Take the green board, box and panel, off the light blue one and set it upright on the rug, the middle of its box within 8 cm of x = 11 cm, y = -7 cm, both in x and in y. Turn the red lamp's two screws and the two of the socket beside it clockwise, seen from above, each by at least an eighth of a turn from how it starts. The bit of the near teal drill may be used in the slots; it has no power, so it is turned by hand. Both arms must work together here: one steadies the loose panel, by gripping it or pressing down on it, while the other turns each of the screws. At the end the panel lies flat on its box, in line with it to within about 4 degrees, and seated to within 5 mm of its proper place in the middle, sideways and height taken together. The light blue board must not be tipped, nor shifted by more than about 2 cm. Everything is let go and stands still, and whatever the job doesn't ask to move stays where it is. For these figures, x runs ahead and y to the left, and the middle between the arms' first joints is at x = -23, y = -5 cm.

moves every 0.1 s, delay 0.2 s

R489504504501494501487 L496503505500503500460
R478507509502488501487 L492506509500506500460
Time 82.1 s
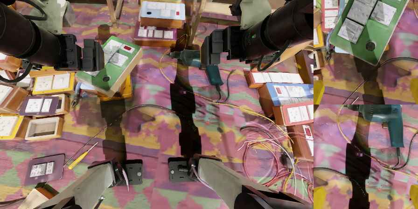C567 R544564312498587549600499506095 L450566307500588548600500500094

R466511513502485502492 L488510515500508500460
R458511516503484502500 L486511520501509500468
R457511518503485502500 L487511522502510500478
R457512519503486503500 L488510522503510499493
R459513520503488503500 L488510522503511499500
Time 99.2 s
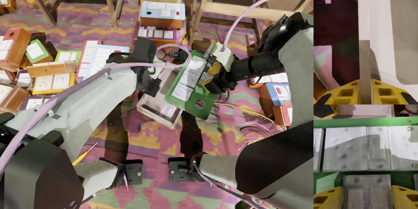C567 R542597313449581530548498588053 L496620321524589538587499450008

R492529497501498507490 L502524515507497498493
R490532495499498508490 L502525514506497499493
R490531494498498508490 L501526511505497499493
R491528497499499507490 L502523512506498499493
R491526496498499508490 L502517513507498498493
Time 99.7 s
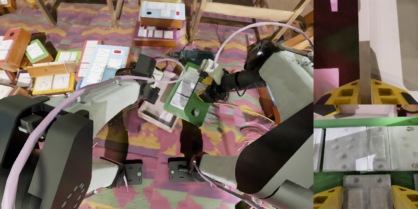C567 R543609313449580531547496588053 L496633320522590537587499451008

R490524494497499508490 L502513513507498498493
R490515494496499509490 L503503514507498498493
R490508494496499509490 L501500511505498499493
R489505493495499509490 L500499508503498499523
R488504491495499509490 L500498507503498500523
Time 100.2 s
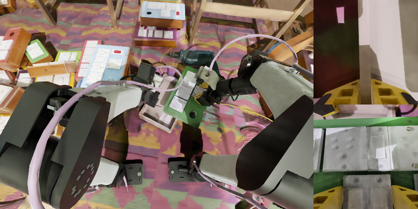C567 R543615314450580533547493588053 L496639322523588540587499451008

R488504490494499509490 L500499507503498500518
R488504489494499510490 L499500504
R488504489494499509490 L498501503
R490503490495499507490 L498501501
R493500493497499505490 L498502500
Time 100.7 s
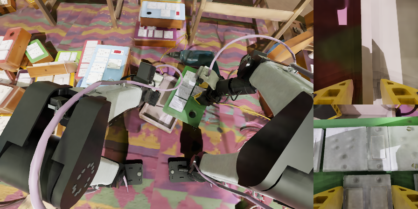C567 R542616314447579532547496588053 L497638323524587543588499452030

R496499496498499503490 L498486499
R499500498 L499471499
L499471500
L499458499501500500500
R501499502 L497455494499500501500
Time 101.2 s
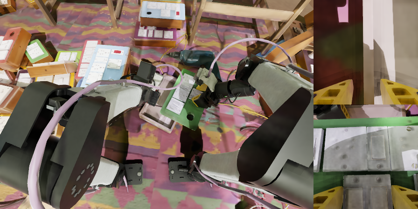C567 R540616312443577528546502589053 L497635323523588542588500452030

R501499502 L495451488497500502500
R501499502 L496461489497500502500
R492502507 L491471477496500502540
R484505511 L487481465494500503540
R479507514 L485483461494500503531
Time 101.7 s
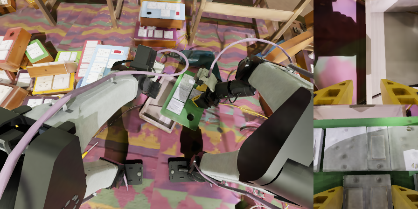C567 R540617312443577528546502589053 L496621323523587543588500453048

R480509513 L486485463495500502511
R485509511 L487493466495500502505
R489507511501503499490 L489499469494500503500
R491507510501503498490 L490501473495500503500
R493506509501503498490 L492500478496500502500
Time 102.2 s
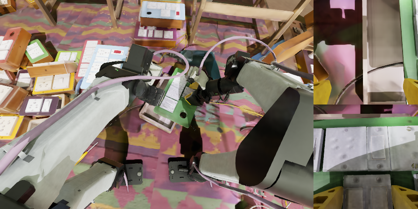C567 R532618315442577527544502590053 L493615312522589540588500453079

R495506508501503498490 L492499481497500502500
R496505507501502498490 L493498482
R496505507501502498490 L493498483
R496506506 L493498483
R496506505 L494498485
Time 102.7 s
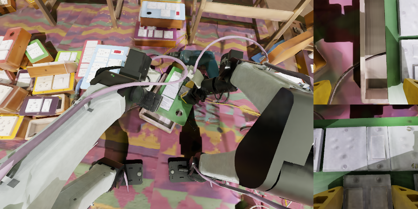C567 R529619317442576528545502589053 L491615307521590538588500453079

R499506505500502497490 L495499488
R500505504500502497490 L496499490
R501505504500501497490 L497500492
R502505503501501497490 L497499493
R502505503501501497490 L497499493
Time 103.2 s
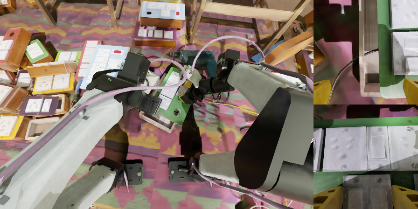C567 R528619317441576528546503589053 L490615306520590538588500453079

R502504503501501497490 L497499493
R502503502 L497499494
R502501501 L498500496
R502501500 L499500498
hold
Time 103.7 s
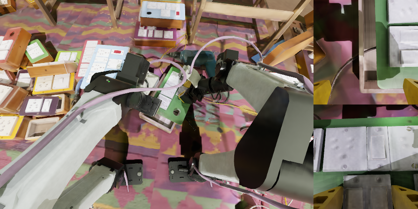C567 R528621318443577529546501589053 L490615304520591537588500453079

hold
hold
hold
R492501497
R483502494
R485501494
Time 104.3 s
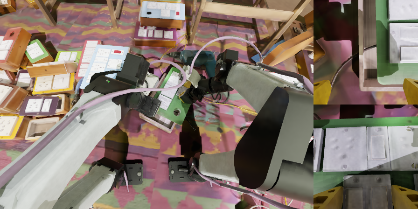C567 R528621318444577528547501588053 L489615304520591537588500453079

R486500497
R490500501503502500490
R489502501503502499490
R489502500503501499490
R493499503503501499490
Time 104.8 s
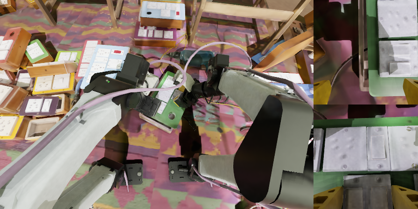C567 R522625314443578526546504589053 L489615304520591537588500453079

R498499505504502500490
R500500506504502500490
R500503505504501500490
R499503504503500499490
R499503505503500499490
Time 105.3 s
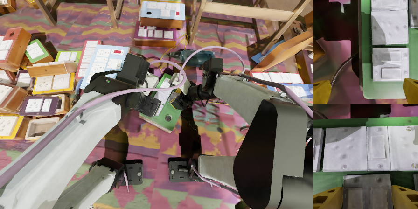C567 R520627313443578527547504588053 L489615304520591537588500453079

R500501505
R500500504
R500500504
R500500503
R500500503
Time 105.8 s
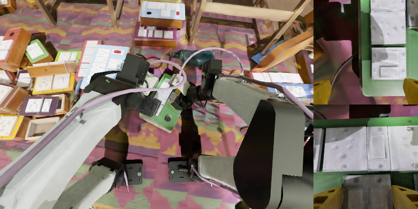C567 R520628314444578528547502588053 L489615304520591537588500453079

R500500502
hold
hold
hold
hold
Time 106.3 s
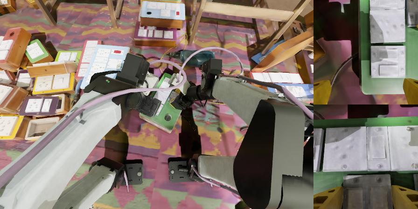C567 R520628315444578529547501588053 L489615304520591537588500453079

R500503501
R499505502
R499506501
R500504501
R500502501
hold
R500500501500499500514
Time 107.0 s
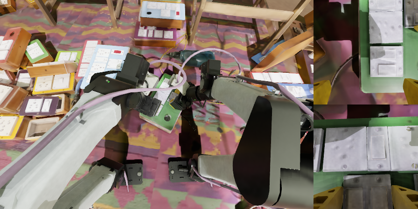C567 R519629315444578528547501588053 L489615304520591537588500453079

R500500500500499500508
R500500500500499500507
hold
hold
hold
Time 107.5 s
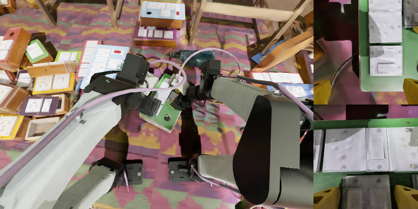C567 R519629315444578529547501588061 L489615304520591537588500453079

hold
R500489499
R500478499
R504474502497498493500
R508474503495496485500
R517483506492494478500
R526496506488494474500
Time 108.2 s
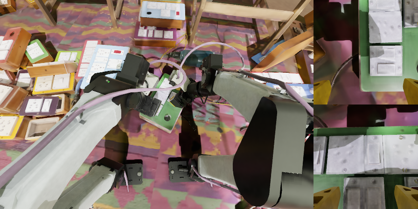C567 R519622318445579527545500590061 L489615304520591537588500453079

R534510505485494471460 L506503500
R537516503483494470460 L513506501
R536516502485493471478 L520513502
R533514502487493473500 L522519503
R529513499489494476500 L518521503497497501500
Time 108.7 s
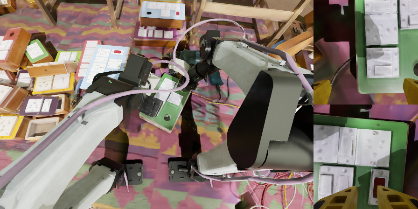C567 R527620327468594515536497593021 L493615304521590538587500450079

R522513495490495478500 L512522502497497501500
R518512493491496480500 L506522501498496501500
R514511492492496481500 L503521500499497500500
R513509494493497483500 L502520498498497501500
R513507494494498486500 L501517498498498501500
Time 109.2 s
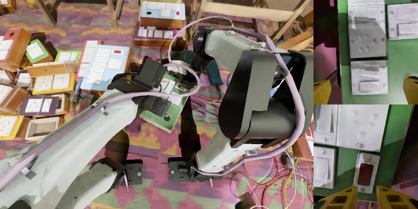C567 R532625328488599505529499596021 L499620305521590537587500451079

R512504495496499489500 L501517499498498501500
R511502495497500492500 L499518498498498501500
R509501495497500493500 L498520497497498502500
R508501495497500494500 L498518496497498502500
R508501495497500495500 L498514496497499502500
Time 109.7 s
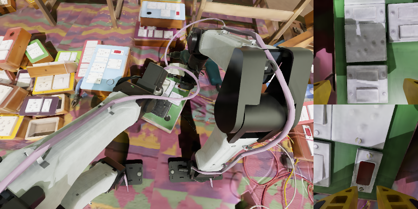C567 R533626328496600502527499596021 L500624306521590538588500452079

R506501496498500496500 L497512496498499501500
R504501497498500497500 L497511496497499501500
R502501498 L496511495497499502500
L497510495497499502500
L497509495497499502500
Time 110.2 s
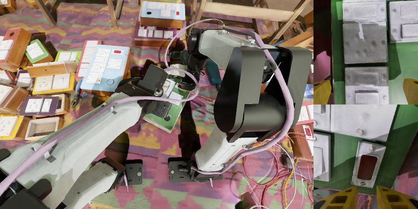C567 R535627327501600499527500596021 L500625306521590538588500452079

L497507496
L499503498
hold
hold
hold
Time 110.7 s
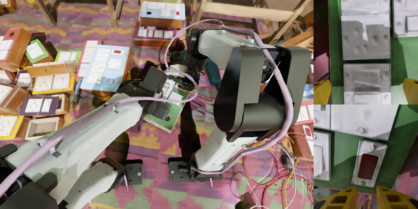C567 R535627327501600499526501596021 L500627305520591536588500453079

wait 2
R500504499 L500503500500500500491
R500507498 L500506500500500500491
R500510497499501501500 L500507500500499500495
R500512495 L501507501
R500513495498500501500 L501506502
R500514495 L502506503
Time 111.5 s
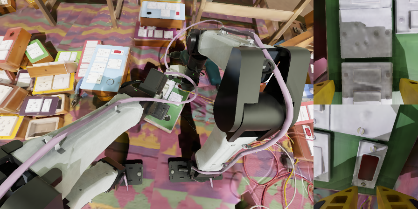C567 R535628327501600499526501596021 L499629304518592535588500453071

R500512496 L501504503
R500510497 L502502503501500499460
R500509496 L501502501501500499460
R500509496 L500502500500500499460
R500509497 L500502500500500499460
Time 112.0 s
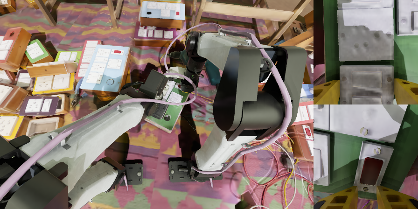C567 R535629326501600498526502596021 L500630305519591536588500453057

R500509496 L500502500500500499460
R500509497 L500502500
R500509496 L500502500
R500509496 L500502500
R500509496 L500502500
R500509496 L500502500
R500509496 L500502500
R500509496 L500502500
R500509496 L500502500
R500509496499501501485 L500502500
R500509496499501501485 L500502500
R500509494498501501493 L500502500
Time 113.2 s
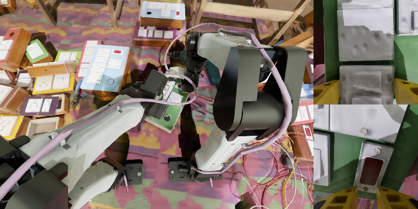C567 R535629327501600499526501596013 L500630305519591536588500453057

R501509497 L500502500
R500508498 L500502500
R500508498 L500502500
R500509498498521500505 L501502500
R501508498498542500500 L501502500
R501508498498559499500 L501502500
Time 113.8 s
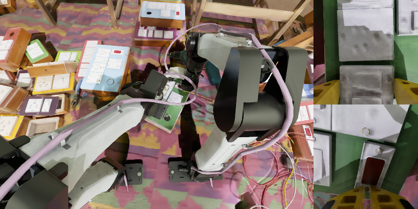C567 R535629326501600498529501596006 L500630305519591536588500453057

R500508498498568499500 L501502500
R500508498499572499500 L501502500
R500508498499575499500 L501502500
R501508498498555499500 L500502500
R501508498498535500500 L501502500
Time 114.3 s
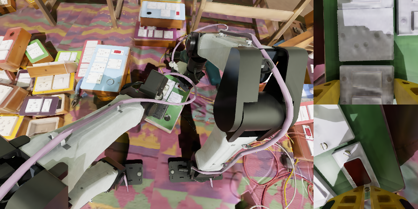C567 R535629326501600498587500550006 L500630305519591536588500453057

R501508498498518500500 L501502500
R500508498498510500500 L501502500
R500509498498507500500 L500502500
R501508498498505500500 L501502500
R501508498498503500500 L501502500
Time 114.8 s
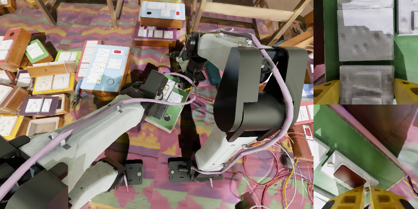C567 R535629326501600498597500525006 L500630305519591536588500453057

R501508498 L501502500
R501508498 L500502500
R501490499500502500515 L501502500
R500472501501502500515 L501502500
R500472501501481501510 L501502500
